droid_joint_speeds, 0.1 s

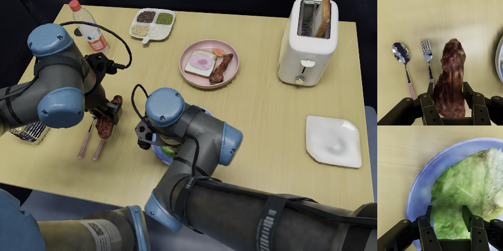R joints -20 -115 -112 -40 85 -27, 337 139 20, 10 1 -99, 99 10 11, 50. L joints -64 -81 -136 -52 90 33, 369 364 97, 0 0 -100, -13 -99 0, 49. Camera 64 0 750, 43 17 -89, 19 -98 -9

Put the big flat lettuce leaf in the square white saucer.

[0.00, 0.04, 0.02, -0.06, 0.00, 0.00, 0.43, 0.00, 0.00, 0.00, 0.00, 0.00, 0.00, 0.66]
